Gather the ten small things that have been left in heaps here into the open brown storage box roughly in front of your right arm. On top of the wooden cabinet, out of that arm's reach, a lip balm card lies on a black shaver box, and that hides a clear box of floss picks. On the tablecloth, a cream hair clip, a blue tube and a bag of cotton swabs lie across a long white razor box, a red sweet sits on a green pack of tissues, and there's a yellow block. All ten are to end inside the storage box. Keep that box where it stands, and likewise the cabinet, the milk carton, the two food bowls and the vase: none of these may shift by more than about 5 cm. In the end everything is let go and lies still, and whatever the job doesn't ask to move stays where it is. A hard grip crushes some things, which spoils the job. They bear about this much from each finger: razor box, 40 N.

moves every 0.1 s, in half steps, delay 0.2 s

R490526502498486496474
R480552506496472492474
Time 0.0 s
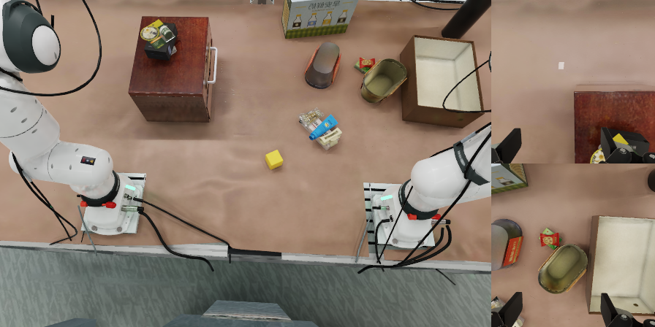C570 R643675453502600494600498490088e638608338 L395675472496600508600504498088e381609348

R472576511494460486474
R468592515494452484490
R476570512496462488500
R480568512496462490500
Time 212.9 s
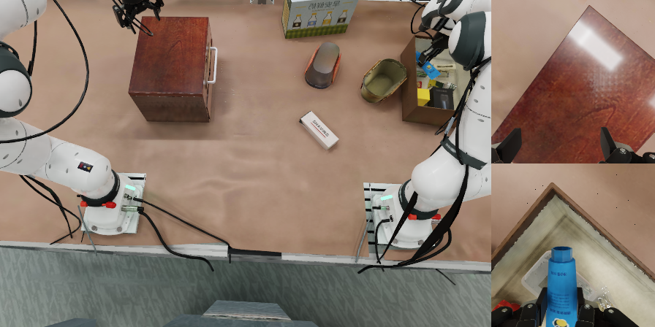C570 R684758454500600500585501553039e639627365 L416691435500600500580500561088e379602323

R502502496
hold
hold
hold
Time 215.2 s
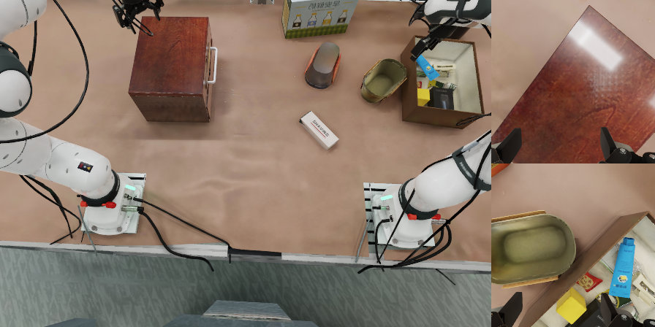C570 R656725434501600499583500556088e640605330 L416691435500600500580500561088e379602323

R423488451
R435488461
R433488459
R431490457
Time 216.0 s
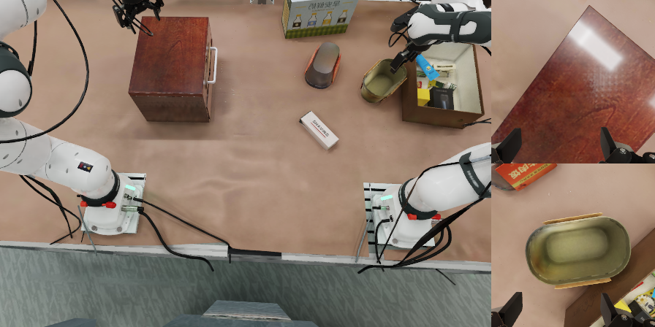C570 R635725420500600498581501558088e643602316 L416691435500600500580500561088e379602323

R425492455
R437492465
R435494463
R435494461504502500500
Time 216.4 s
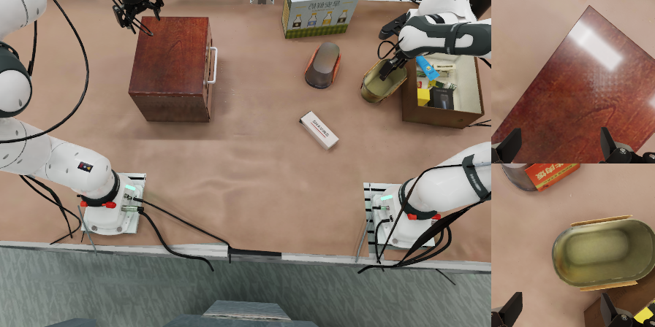C570 R625726413500600498581501559088e644602312 L416691435500600500580500561088e379602323

R429496457
R439496465
R437496465
R435498463504502502500
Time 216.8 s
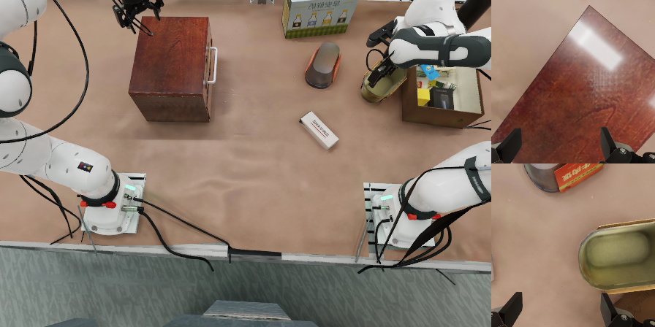C570 R614727406501600499580500560088e645601308 L416691435500600500580500561088e379602323

R427500459
R437500465
R433502463502502502500
R429504463
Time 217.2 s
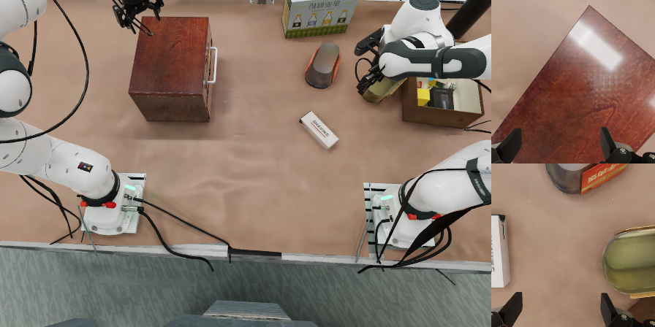C570 R605728400501600499579499561088e645601306 L416691435500600500580500561088e379602323

R419508459
R429506465500504504500
R427510463500504504500
R425516463500506504500
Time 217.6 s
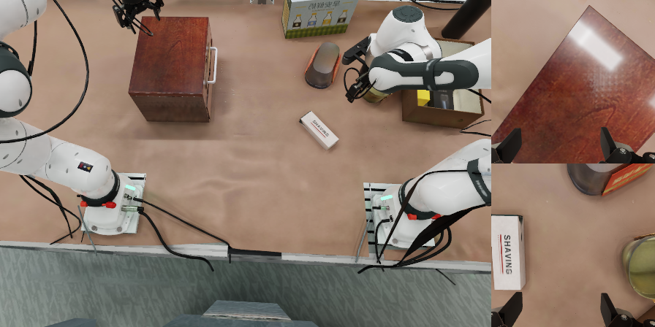C570 R595730394502600500578498563088e644601305 L416691435500600500580500561088e379602323

R417522459500506504500
R429520467498506504500
R429532469498506504500
R429544471496506504500
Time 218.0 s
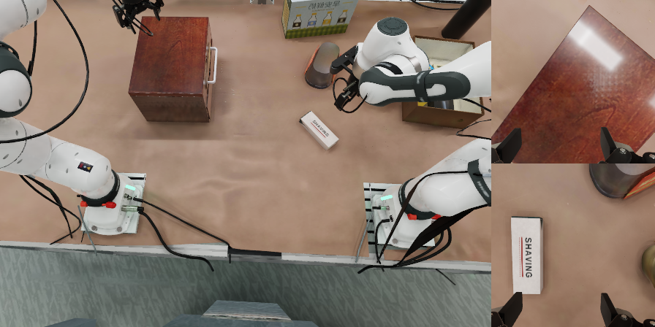C570 R586733387502600502577498563088e642601305 L416691435500600500580500561088e379602323

R425554471496506504500
R434552475496506502500
R446556483496506502500
R456554493496506502500
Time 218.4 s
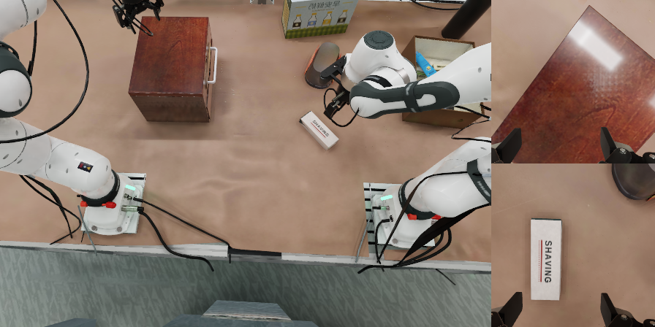C570 R578738381501600502577498564088e639601307 L416691435500600500580500561088e379602323

R466552497496506502500
R470548499496506502500
R472542501496506502500
R472534501496508502500
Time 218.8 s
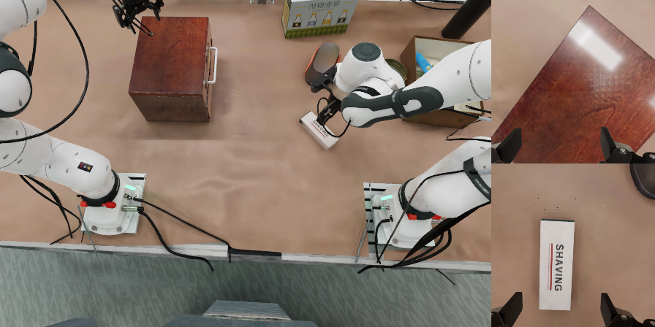C570 R575745380501600502576498565088e634601312 L416691435500600500580500561088e379602323

R474530500496508502500
R474526500496508502500
R474526500496508502500
R474526500496506502500
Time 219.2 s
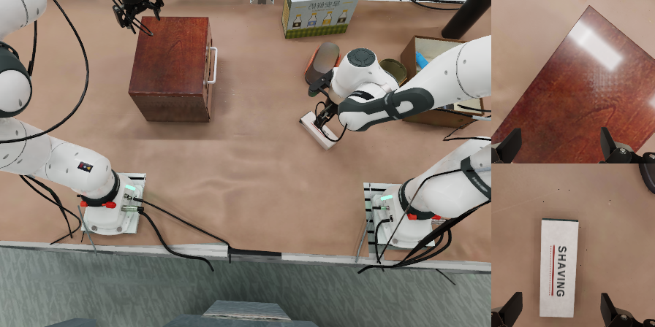C570 R574749379501600502576498565088e631602315 L416691435500600500580500561088e379602323

R474522502496506502500
R476518504496508504500
R478512504496508504500
R478510506498508502500
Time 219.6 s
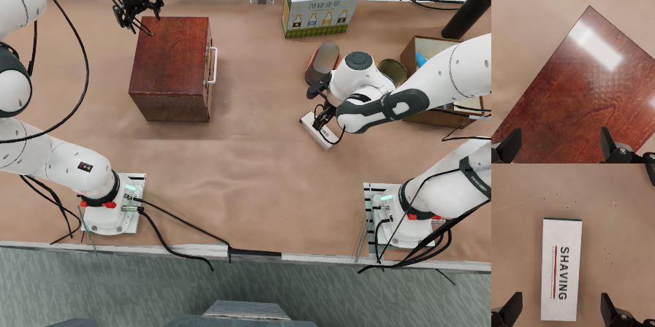C570 R573751378501600501576498565088e629602317 L416691435500600500580500561088e379602323

R480508506498506502500
R480508506498506502500
R482508506496506502500
R486506508
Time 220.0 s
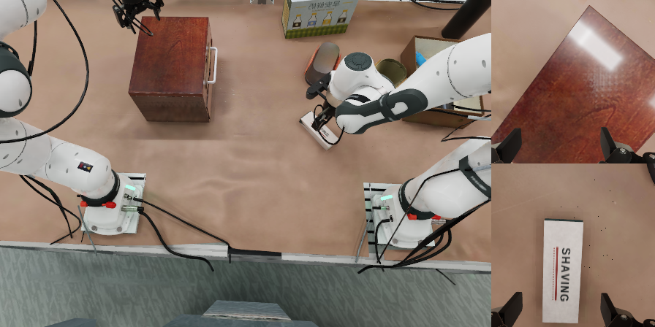C570 R572751378500600501577499564088e628603317 L416691435500600500580500561088e379602323

R492504508
R498502506
hold
R506496500
